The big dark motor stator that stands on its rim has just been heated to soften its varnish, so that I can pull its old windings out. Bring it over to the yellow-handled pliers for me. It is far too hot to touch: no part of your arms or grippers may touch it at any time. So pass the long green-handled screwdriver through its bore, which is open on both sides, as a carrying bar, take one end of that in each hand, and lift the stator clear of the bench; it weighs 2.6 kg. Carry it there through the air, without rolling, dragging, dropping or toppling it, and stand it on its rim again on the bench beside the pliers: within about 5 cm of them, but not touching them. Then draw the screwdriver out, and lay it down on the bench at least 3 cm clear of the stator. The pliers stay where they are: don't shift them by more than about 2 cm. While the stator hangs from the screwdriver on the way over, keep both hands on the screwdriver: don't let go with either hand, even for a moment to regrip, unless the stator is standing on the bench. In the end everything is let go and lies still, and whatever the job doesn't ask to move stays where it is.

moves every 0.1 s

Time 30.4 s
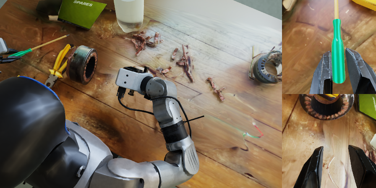C574 R487665313435556551531459586032e528645246 L395679338553572544542523412016e383636272

R504496503 L496521500487489496490
R504497503 L496518498489490497490
R503498503 L497517498490491497490
R503499502 L497517497490491497490
R502499501 L497514498492493498490
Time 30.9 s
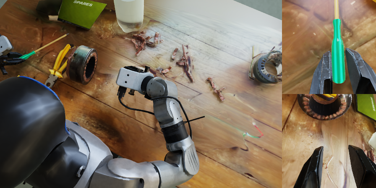C574 R488665314435556552532458585032e528645246 L395686338552576539554506416016e384638275

R502499501 L497512497494495499490
R502499501 L497510498496496500490
R502499502 L497509498497497500490
R502499502 L498510498497497500490
R502499501 L498510498497497499490
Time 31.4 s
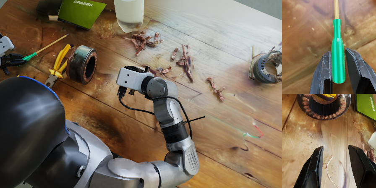C574 R488665314435555552533458585032e528645246 L395689338551577538558502419016e385639277

R502499501 L498510497497498500490
L497507497
L497505496
L498504497
L499503497
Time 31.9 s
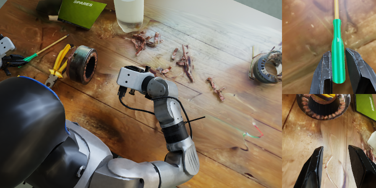C574 R488664314435555553533458585032e529645246 L395691337551577538559500420016e385640277

L499503498
L499502497
L498502498
L498503497
L498502498
L498502498
L498502498
L498502498
L499502498
L499502498
L499502498
L499502498
L499502498
L499502498
L499502498
L499502498
L499502498
L499502498
L499501498
L499501498
L499502498
L499501498499499500522
L499501498499499500522
